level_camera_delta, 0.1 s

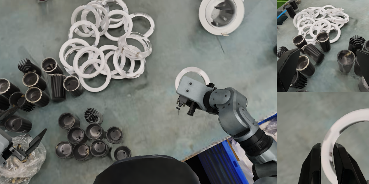R 137 677 175, -45 85 28, 44 -6 89, 14. L -258 559 87, 53 38 76, 75 21 -63, 77. Camera 738, 0 96 27, 100 0 0

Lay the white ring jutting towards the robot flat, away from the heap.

R534503494496501494486 L506501503503509504495
